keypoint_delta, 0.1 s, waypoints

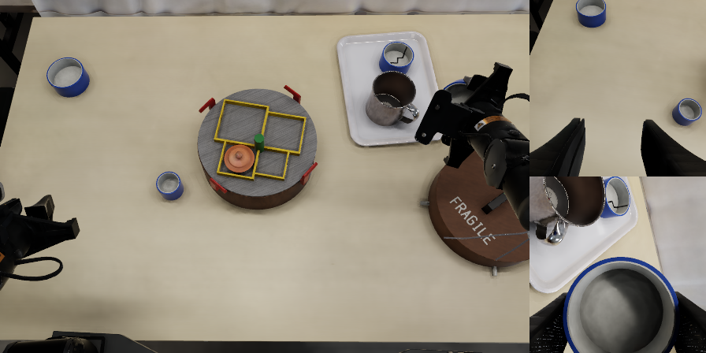R 310 664 398, 6 63 78, 28 -76 59, 65. L -330 605 202, -8 68 73, 99 1 10, 40. Camera 849, -1 93 37, 100 1 0

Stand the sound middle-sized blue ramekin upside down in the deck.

R449462457502438562425428512 L500499500495501500504501501
